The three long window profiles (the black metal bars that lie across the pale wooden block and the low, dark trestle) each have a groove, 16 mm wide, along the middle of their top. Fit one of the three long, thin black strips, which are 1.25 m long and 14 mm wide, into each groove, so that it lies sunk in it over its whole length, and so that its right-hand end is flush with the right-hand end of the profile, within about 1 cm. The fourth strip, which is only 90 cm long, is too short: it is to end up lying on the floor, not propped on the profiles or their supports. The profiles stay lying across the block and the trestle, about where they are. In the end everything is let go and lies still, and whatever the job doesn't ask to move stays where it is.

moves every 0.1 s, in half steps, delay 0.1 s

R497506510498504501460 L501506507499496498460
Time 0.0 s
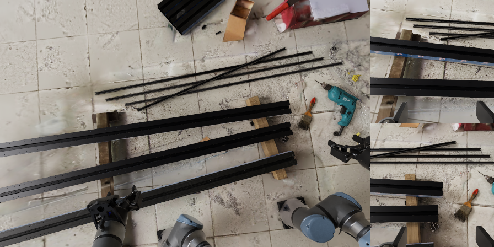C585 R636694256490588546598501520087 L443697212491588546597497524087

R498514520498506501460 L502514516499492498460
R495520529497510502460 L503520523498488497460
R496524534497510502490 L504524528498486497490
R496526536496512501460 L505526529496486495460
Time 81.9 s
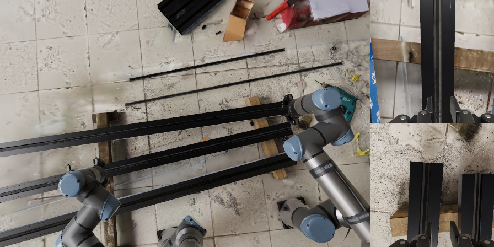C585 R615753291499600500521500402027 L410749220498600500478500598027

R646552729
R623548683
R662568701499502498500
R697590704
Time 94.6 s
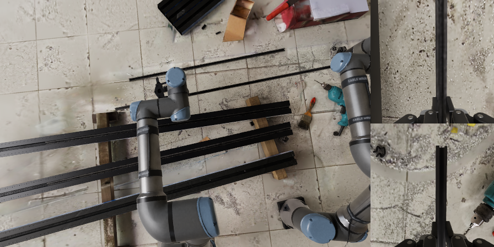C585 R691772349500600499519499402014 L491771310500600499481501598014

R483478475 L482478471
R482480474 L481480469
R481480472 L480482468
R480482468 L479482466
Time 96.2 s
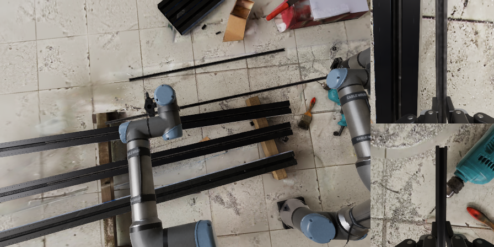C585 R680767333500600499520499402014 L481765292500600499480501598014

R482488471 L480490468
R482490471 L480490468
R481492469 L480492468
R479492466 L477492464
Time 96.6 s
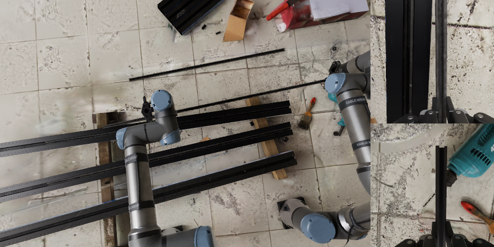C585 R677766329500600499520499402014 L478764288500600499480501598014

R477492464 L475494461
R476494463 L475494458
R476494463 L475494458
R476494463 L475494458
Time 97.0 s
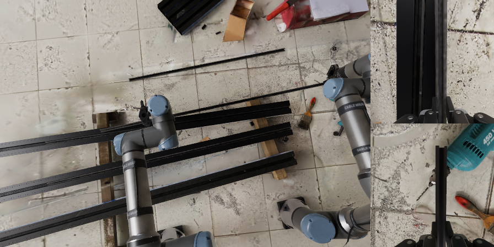C585 R675766325500600499520499402014 L476764283500600499480501598014

R476494463501498502490 L475494458
R476494463 L475494458
R476494463 L475494458
R476494463 L474496457501498502490
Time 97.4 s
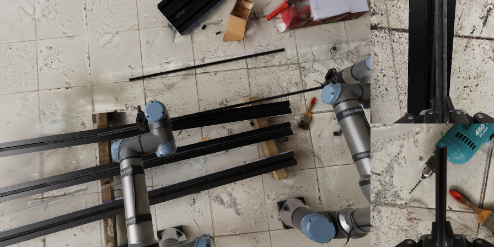C585 R672766320499600499521499402014 L473764278500600499480501598014

R475494461 L474496457
R475494461 L474496457
R475494461 L474496457
R475494461 L474494457
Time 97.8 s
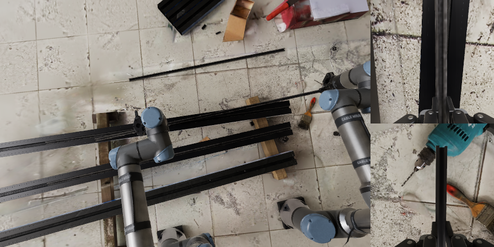C585 R669766315499600499521499402014 L470764272499600499479500598014

R476494463 L475494458
R476494463 L475494458
R476494463 L475496458
R476496463 L475496458
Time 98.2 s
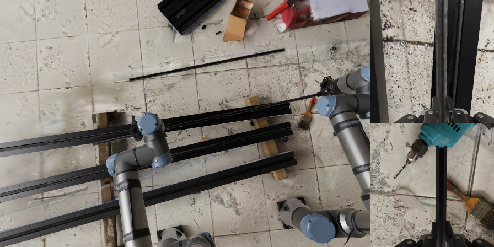C585 R666766310499600499521499402014 L467763267499600499479500598014

R476496463 L475496458
R475496461 L475496458
R475496461 L474496457
R475494461 L474496457
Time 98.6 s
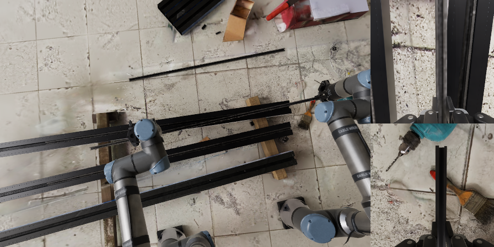C585 R663766305499600499521499402014 L464763262499600500479500598014

R476494463 L475496458
R476494463 L475494458
R476494463 L475494458
R474496464502498499490 L475494458500498500490
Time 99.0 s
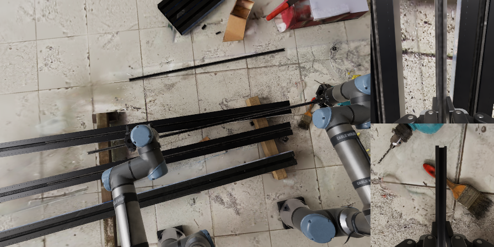C585 R660766301499600499521499402014 L461763257499600500479500598014

R476496463 L475496458
R476496463 L475496458
R475496461 L475496458
R475496461 L474496457
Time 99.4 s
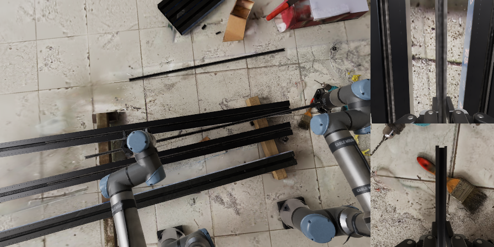C585 R657766296499600499522499402014 L458763252499600499478501598014

R476496463 L475496458
R476496463 L475496458
R476496463 L475496458
R476496463 L475496458
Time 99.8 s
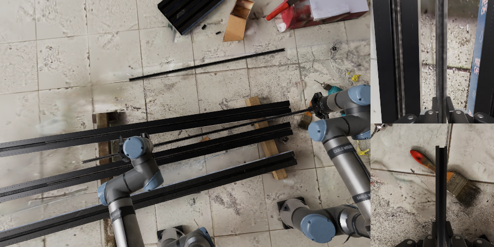C585 R654766292499600499522499402014 L455763247499600499478501598014

R475496461 L475496458
R475496461 L475496458
R475496461501498502490 L475496458
R475496461 L475496458
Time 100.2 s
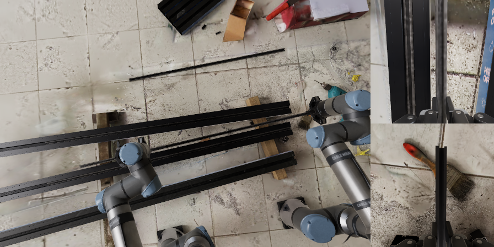C585 R651766287499600499522499402014 L452763242499600499478501598014

R476496463 L475496458
R476496463 L475496458
R476496463 L475496458501498502490
R476496463 L475496458
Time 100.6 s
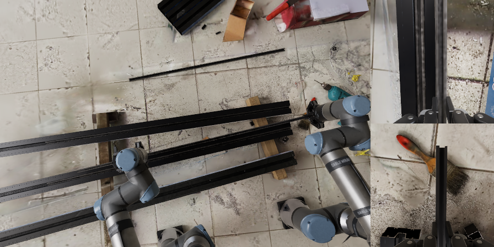C585 R648766283499600499523500403014 L450762237500600499478501598014

R476496463 L475496458
R475496461 L474496457
R475496461 L474496457
R475496461 L474496457
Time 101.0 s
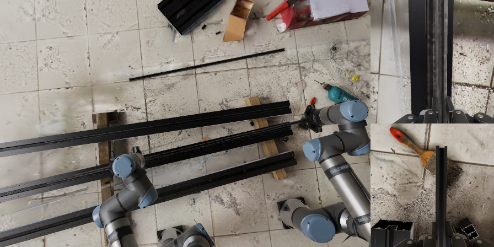C585 R645766277499600499523500403014 L446762231499600499477501597014

R475496461 L475496458
R476496463 L475496458
R476496463 L475496458
R475498461 L475496458
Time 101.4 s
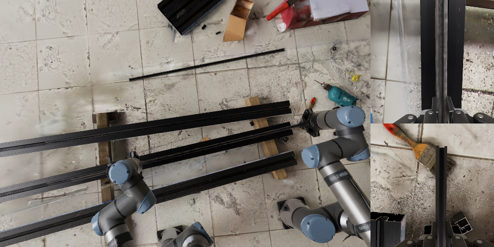C585 R642766273498600499523500403014 L444762226499600499477500597014

R475498461 L474496457
R475498461 L474496457
R475496461 L474496457
R475496461 L474496457
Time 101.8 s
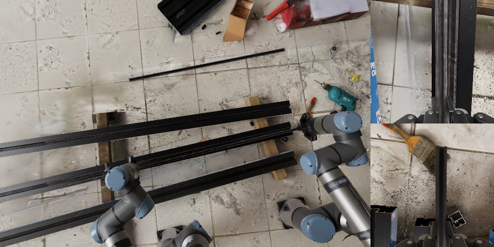C585 R638766268498600499523500403014 L440762221499600499477500597014

R476496463 L475498458
R476498463 L475498458
R476498463500498500490 L475498458
R476498463 L477496457501498502490
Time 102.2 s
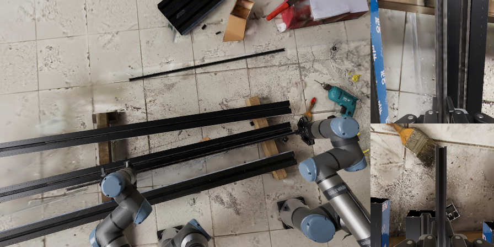C585 R636766264498600500523500403014 L438762216499600499477500597014

R475498461 L477496457
R476498460 L477496457
R476498460 L474496457
R475498458 L474498457
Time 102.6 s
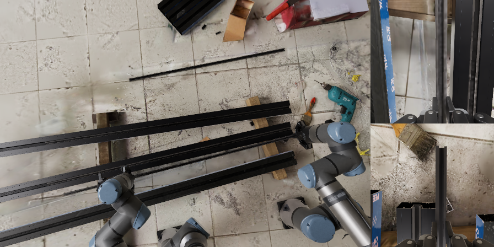C585 R633766259498600500524500403014 L435762211499600500476500597014

R476498460 L475498458
R475498461 L475496458
R475498461 L475496458
R475498461 L475496458
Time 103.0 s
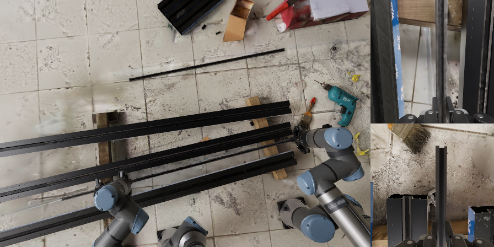C585 R629766254498600499524500403014 L432762205499600500476500597014

R476498460 L475496458
R476498460 L475498458
R476498460 L477498457
R476498460 L477498457
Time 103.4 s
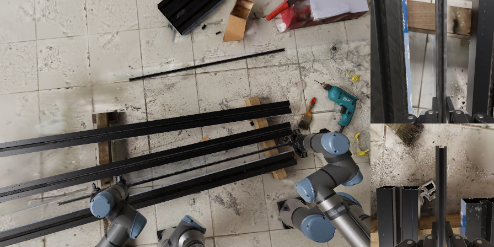C585 R627766250498600499524500403014 L429761200499600500476500597014

R476498463 L477498457
R476498463500498500490 L475496458
R476498463 L475496458
R475498461 L475496458500498500490
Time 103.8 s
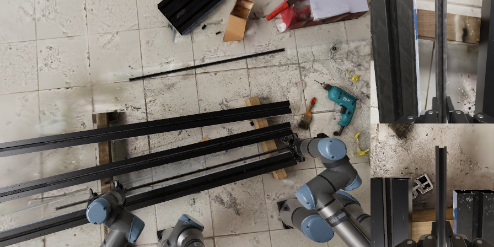C585 R624766245498600499524500403014 L426761195499600500476500597014

R476498460 L475496458
R476498460 L475498458
R476498460 L475498458
R476498460 L474498457
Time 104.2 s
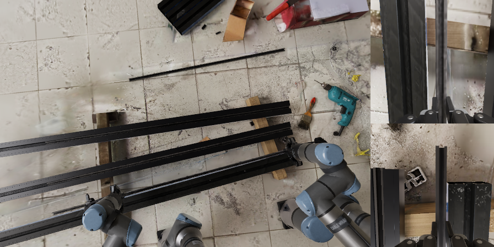C585 R620766240498600499525500403014 L423761190499600500475500597014

R476498460 L475498458
R476500463 L475498458
R477500464 L476498460
R479500466 L479498463
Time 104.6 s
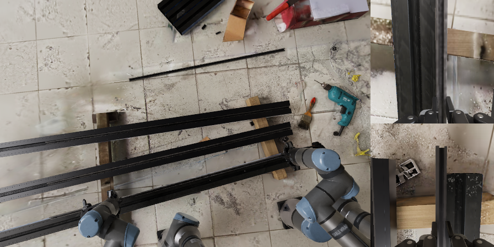C585 R617766235498600499525500403014 L420761184499600499475500597014

R481502469 L481500466
R482502471 L482500471
R487500477 L487500477
R490502480 L488502479
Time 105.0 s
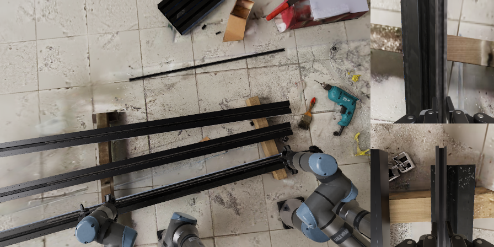C585 R615766232498600499525500403014 L418761181499600499475500597014

R489502483 L488502481
R489504483 L489504483
R490504485 L489504483
R493504488 L491502489
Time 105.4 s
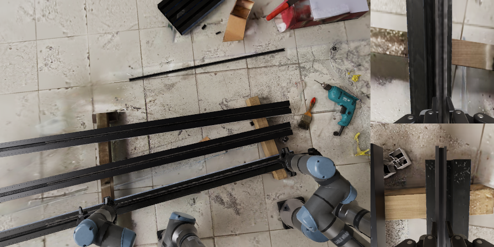C585 R614767230498600499525500403014 L417762178499600499475500597014

R494504489 L493504491
R494506489 L493504491
R494506492 L494506492
R494506492 L494506492
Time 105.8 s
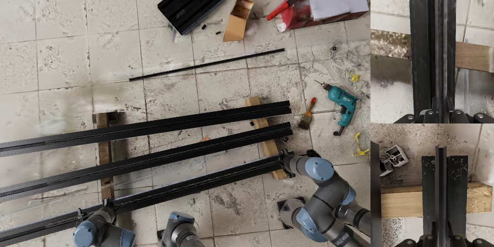C585 R613768228498600499525500403014 L416762177499600499475500597014

R495506494 L494506492
R495506494 L495506494
R495504494 L495506494
R496504495 L496504495
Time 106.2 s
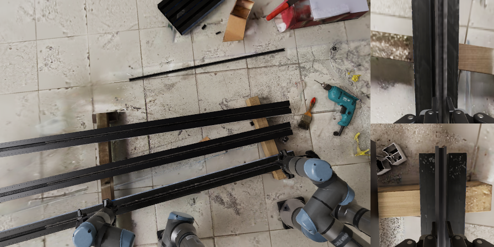C585 R612769227498600499525500403014 L415763175499600499475500597014

R498504497 L496504498
R498504497 L496504498
R499504498501498502490 L497506500
R499504498 L497506500
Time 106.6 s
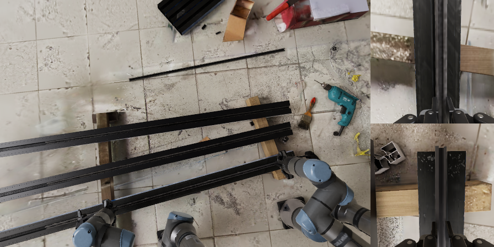C585 R612769227498600499525500403014 L415764175499600499475500597014

R499504498 L497506500
R499506498 L497506500
R497506500 L497506500
R497506500 L497506500
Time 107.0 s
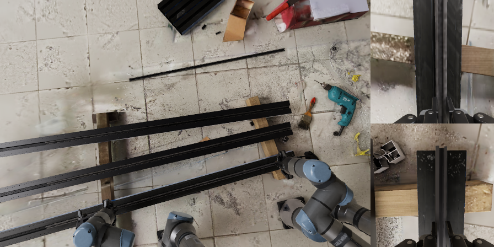C585 R612770227498600499525500403014 L415765175499600499475500597014

R497506500 L497506500
R499506498 L497506500
R499504498 L497504500
hold
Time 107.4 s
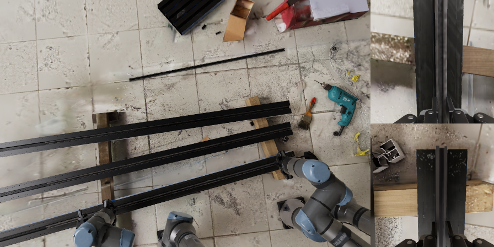C585 R612771226498600500525500403014 L415766175499600499475500597014

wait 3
R500502500 L500502500
R500504497 L502504499
R502504499 L502504499
R502506499 L502504499
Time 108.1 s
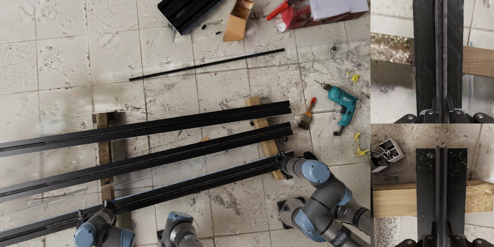C585 R612771226498600500526500403014 L415766174499600500475500597014

R502504499 L502504499
R500504500 L500504500
R500504500 L500504500
R500504500 L500504500
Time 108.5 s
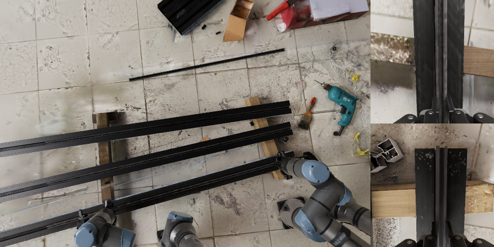C585 R612772226498600500526500403014 L415767174498600500475500597014

R500506500 L500506500
R500506500 L500506500
R500506500 L500506500
R500504500 L500504500
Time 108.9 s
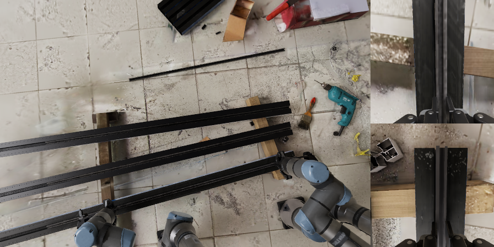C585 R612773226498600500526500403014 L415767174498600500475500597014

R500504500 L500504500
R500504500 L500504500
R500504500 L502504499
R500506500 L502504499
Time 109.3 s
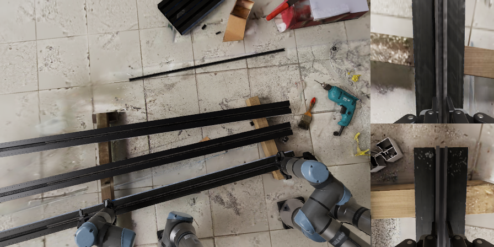C585 R612773226498600500526500403014 L415768174498600500475500597014

R500504500 L502506499
L502506499
L500506500
L500508500
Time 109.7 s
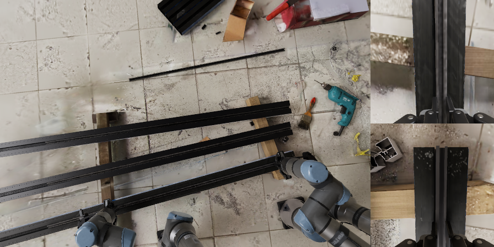C585 R612774226498600500526500403014 L415768174498600500475500597014

L500508500
L500508500
L500506500
hold
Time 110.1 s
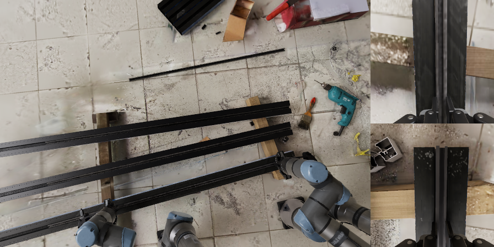C585 R612774226498600500526500403014 L415770174498600500475500597014

hold
hold
hold
hold
R500500500499500498518 L500500500500498500517
